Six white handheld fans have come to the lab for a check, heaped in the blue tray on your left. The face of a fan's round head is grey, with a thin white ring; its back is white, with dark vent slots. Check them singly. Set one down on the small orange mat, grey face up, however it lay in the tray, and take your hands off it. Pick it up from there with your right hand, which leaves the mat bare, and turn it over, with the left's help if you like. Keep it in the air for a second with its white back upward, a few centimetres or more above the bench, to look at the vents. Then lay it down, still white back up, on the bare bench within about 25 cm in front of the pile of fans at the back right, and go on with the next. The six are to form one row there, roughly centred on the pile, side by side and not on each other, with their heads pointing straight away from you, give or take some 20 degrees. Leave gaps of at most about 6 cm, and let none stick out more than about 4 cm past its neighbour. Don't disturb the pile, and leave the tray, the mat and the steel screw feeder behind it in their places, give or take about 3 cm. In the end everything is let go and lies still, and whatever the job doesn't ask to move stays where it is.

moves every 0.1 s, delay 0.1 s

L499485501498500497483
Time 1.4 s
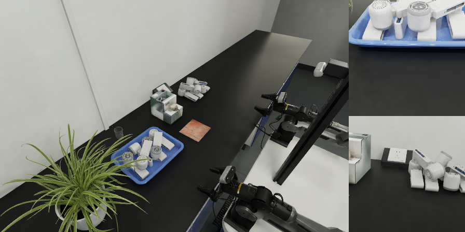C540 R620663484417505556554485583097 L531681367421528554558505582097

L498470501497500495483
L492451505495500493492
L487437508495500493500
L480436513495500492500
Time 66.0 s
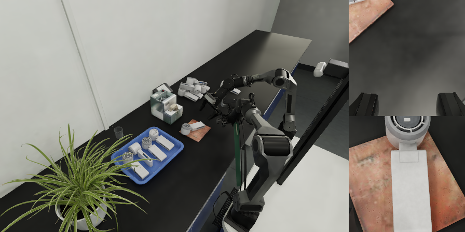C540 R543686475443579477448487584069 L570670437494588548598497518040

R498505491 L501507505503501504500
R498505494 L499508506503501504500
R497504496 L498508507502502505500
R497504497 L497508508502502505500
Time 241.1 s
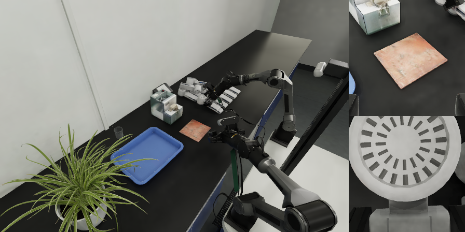C540 R553692512463589527560501580044 L549656412472544585595501530069

L499507505
L499506504
L499505502
L500502501
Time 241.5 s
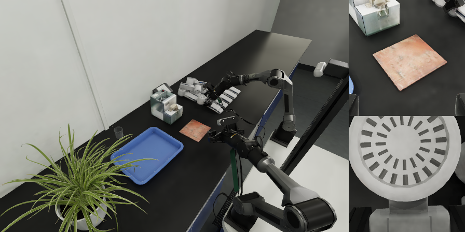C540 R553692512463589527560501580044 L549657413473544585595500530069

hold
hold
hold
hold
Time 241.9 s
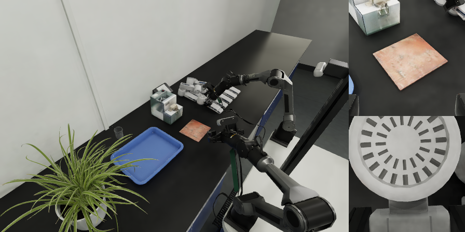C540 R553692512463589527560501580044 L549657413473544585595500531069

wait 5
R498509501
R497518501
R497527502
R497532501
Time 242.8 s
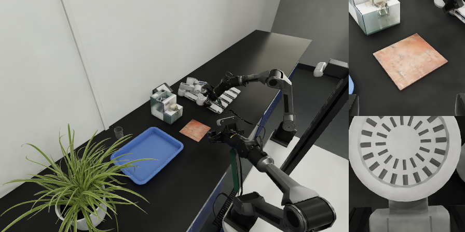C540 R552697512463589527560501580044 L549657413473544585595500531069

R497529501
R497524501500500501490
R497517501
R498513501
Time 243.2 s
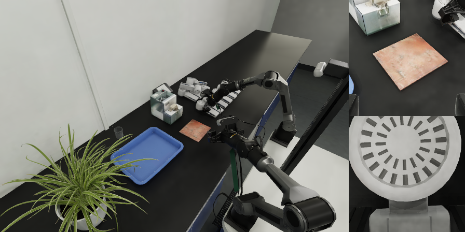C540 R552707512463589527561501580044 L549657413473544585595500531069

R499507501500500501514
R500503501500500501513
R500500501500500501510
hold
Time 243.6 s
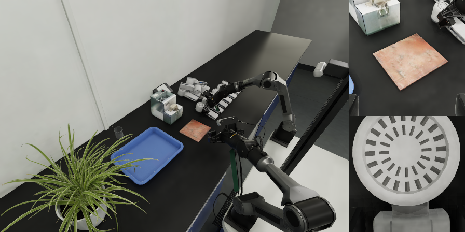C540 R551708512462588527560502580056 L549657413473544585595500531069

R502501500
R503502500
R506489498
R508477496
R512463491
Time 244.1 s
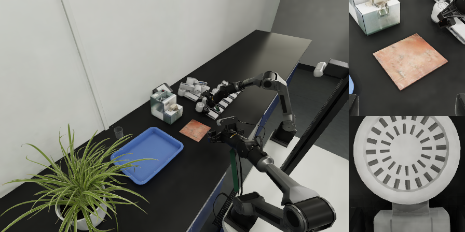C540 R552705512462588527560501580056 L549657413473544585595500531069

R516456486500501498500
R519456480
R521458477
R523461476499500498514
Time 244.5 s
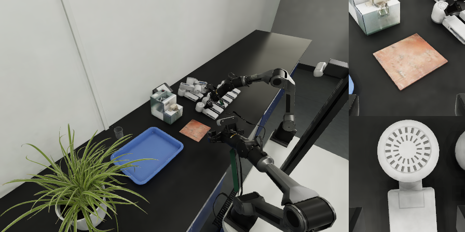C540 R557690507461588528561501580056 L549657413473544585595500531069

R525464476499500498514
R522473480498501498507
R518481484498501498500
R512493490498501497500
